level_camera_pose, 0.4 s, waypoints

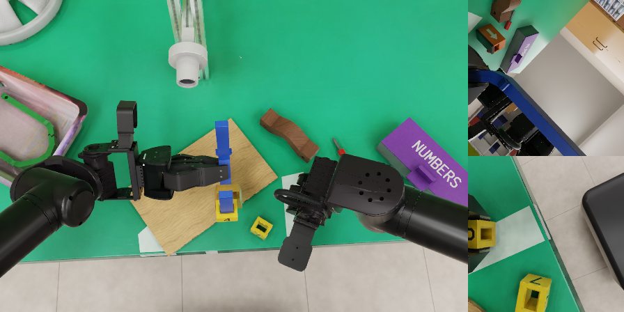R 144 950 219, 3 100 7, -93 1 37, 30. L -22 818 259, 100 0 6, 4 -70 -71, 12. Camera 978, 0 94 33, 100 0 0
R536737305503600507407501537030 L494705315600500506504430429012

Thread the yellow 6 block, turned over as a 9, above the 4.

R533713305487599497412490547017 L494705315600500505504430429000
